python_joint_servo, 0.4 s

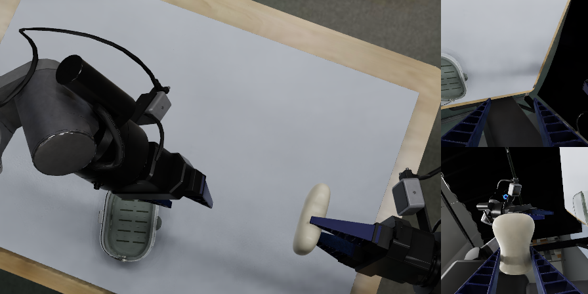R joints -22 -28 24 -51 -136 94 -110, 263 -56 261, 1 99 14, -26 14 -96, 44. L joints -12 49 -24 -119 71 75 37, 240 109 192, -1 -53 -85, 26 -82 51, 67. Camera 160 29 1125, 18 7 -98, 36 -93 0
right.servo_j([-0.380, -0.496, 0.412, -0.894, -2.368, 1.635, -1.912])
right.gripper.move(0.044)
left.servo_j([-0.217, 0.854, -0.427, -2.078, 1.231, 1.312, 0.640])
left.gripper.move(0.067)

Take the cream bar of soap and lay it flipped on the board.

right.servo_j([-0.362, -0.487, 0.454, -0.991, -2.372, 1.547, -1.884])
right.gripper.move(0.030)
left.servo_j([-0.145, 0.829, -0.290, -1.901, 1.570, 1.241, 0.977])
left.gripper.move(0.073)
